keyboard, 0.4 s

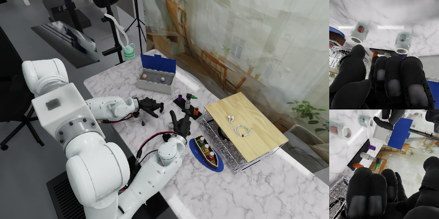R 58 736 521, -38 -21 90, -80 -41 -44, 57, tips -15 -110 196, 7 -171 202, 11 -119 114, 15 -111 103, 21 -115 96. L -35 860 612, 56 74 -36, 54 0 84, 27, tips -28 138 200, -20 163 200, -11 118 119, -7 114 105, 2 117 92. Camera 964, 0 80 60, 100 0 0

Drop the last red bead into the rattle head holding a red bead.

R> z3 L> a44 r1 w21 q2 z4
